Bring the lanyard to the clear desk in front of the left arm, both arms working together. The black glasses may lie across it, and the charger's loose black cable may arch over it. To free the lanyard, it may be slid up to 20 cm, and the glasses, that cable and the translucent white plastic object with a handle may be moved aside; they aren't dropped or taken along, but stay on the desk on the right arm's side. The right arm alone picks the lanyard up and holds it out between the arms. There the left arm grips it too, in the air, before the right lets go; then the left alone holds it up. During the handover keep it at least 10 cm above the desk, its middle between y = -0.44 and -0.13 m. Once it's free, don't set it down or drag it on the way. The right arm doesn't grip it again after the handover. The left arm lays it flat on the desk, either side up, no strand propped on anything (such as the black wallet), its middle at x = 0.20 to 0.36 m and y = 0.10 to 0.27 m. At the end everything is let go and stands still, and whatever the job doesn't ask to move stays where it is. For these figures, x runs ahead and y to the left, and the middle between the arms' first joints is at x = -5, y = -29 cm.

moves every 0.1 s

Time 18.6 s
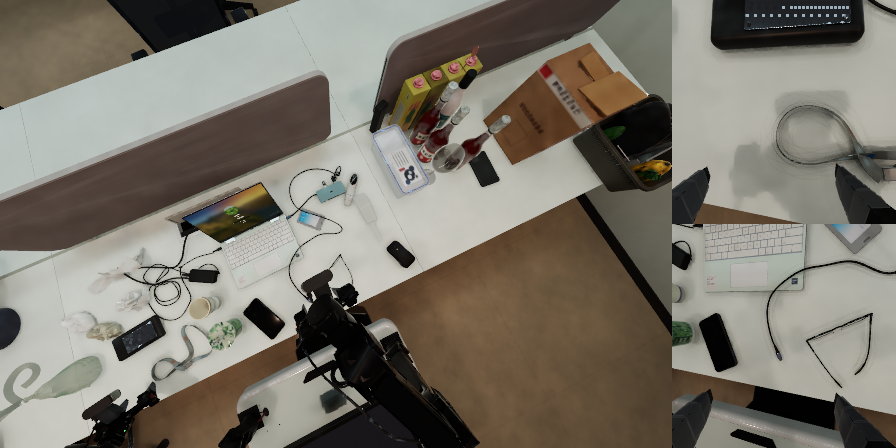C581 R488645218461590520587528542087 L330693130464586535581511557087

hold
hold
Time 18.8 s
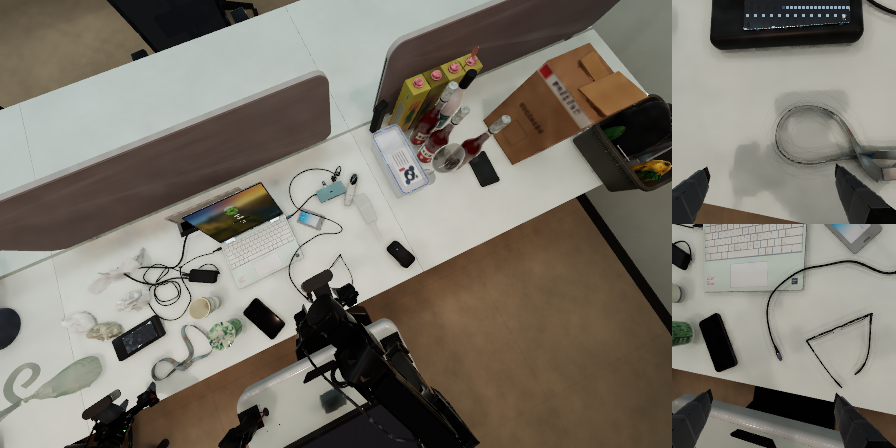C581 R488645218461590520587528542087 L330693130464586535581511557087

hold
hold
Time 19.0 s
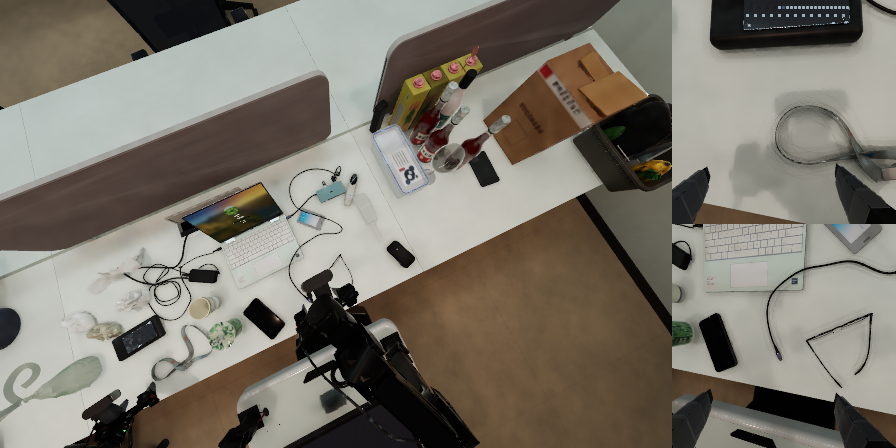C581 R488645218461590520587528542087 L330693130464586535581511557087

hold
hold
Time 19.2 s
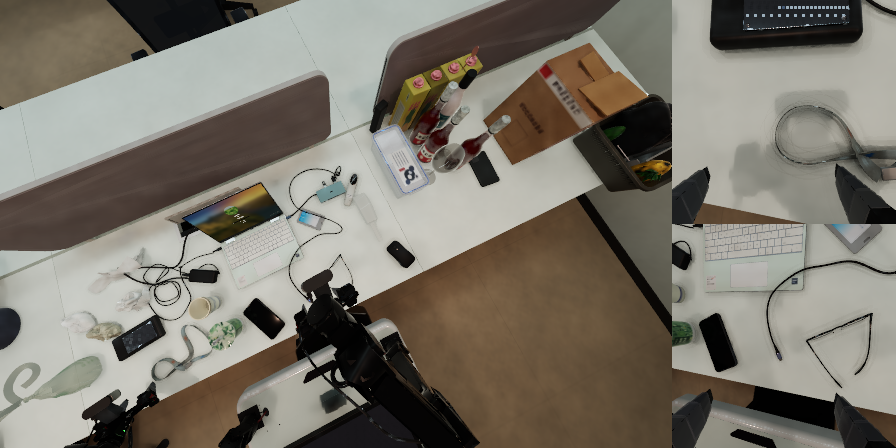C581 R488645218461590520587528542087 L330693130464586535581511557087

hold
hold
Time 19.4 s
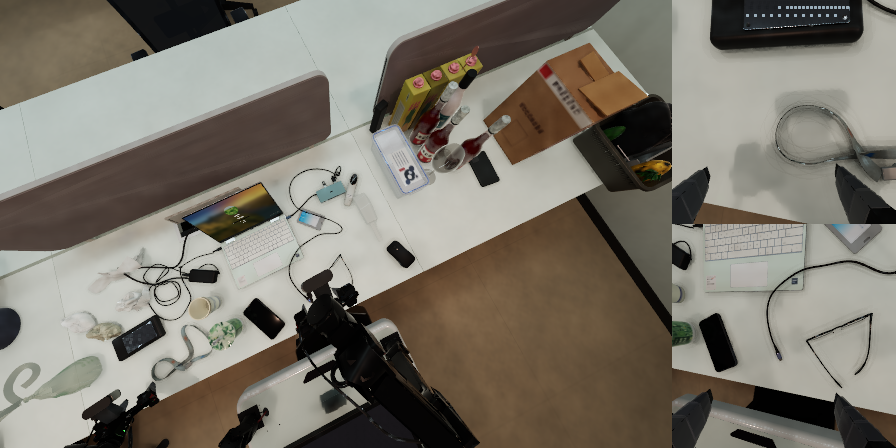C581 R488645218461590520587528542087 L330693130464587535581511557087

hold
hold
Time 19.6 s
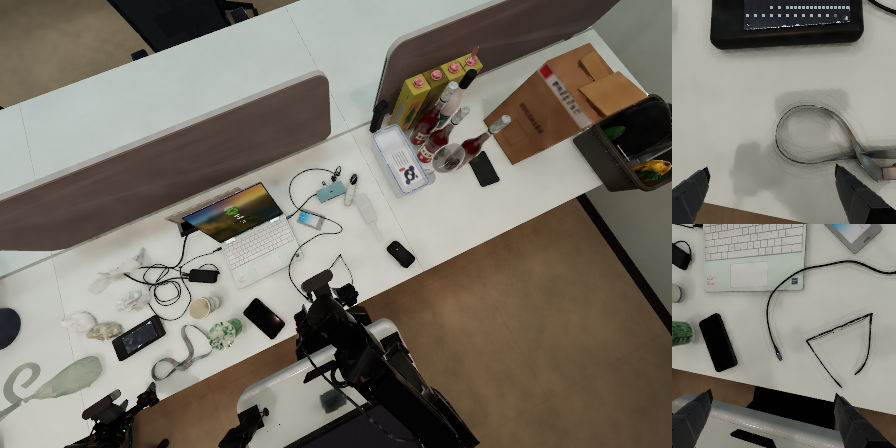C581 R488645218461590520587528542087 L330693130464587535581511557087

hold
hold
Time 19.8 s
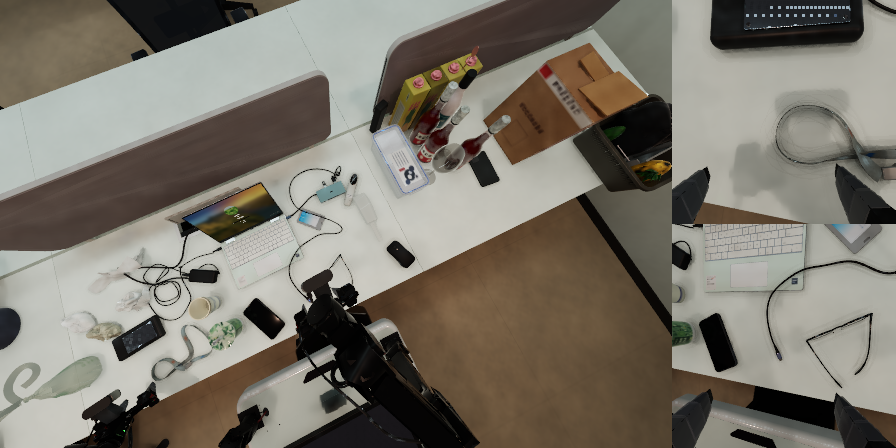C581 R488645218461590520587528542087 L330693130464587535581511557087

hold
hold
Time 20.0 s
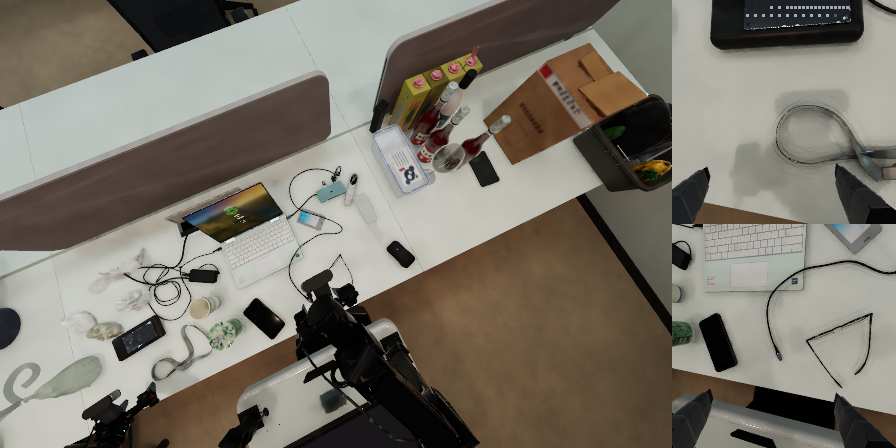C581 R488645218461590520587528542087 L330693130464587535581511557087

done
